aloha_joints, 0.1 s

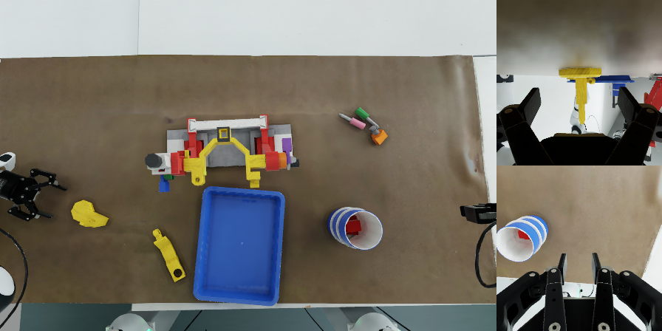R joints -5 -23 -2 -121 -1 97 -10, 430 -455 307, -1 0 -100, 9 -100 0, 36. L joints 14 46 24 -83 -38 61 -15, 445 580 32, -40 -83 -39, 90 -44 1, 87. Camera 459 2 858, 12 0 -99, -1 -100 0
[0.249, 0.811, 0.414, -1.455, -0.668, 1.062, -0.256, 1.00, -0.079, -0.406, -0.040, -2.106, -0.019, 1.697, -0.169, 0.41]

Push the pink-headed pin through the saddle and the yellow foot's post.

[0.223, 0.765, 0.420, -1.535, -0.683, 1.093, -0.279, 1.00, -0.079, -0.406, -0.040, -2.106, -0.019, 1.697, -0.169, 0.41]
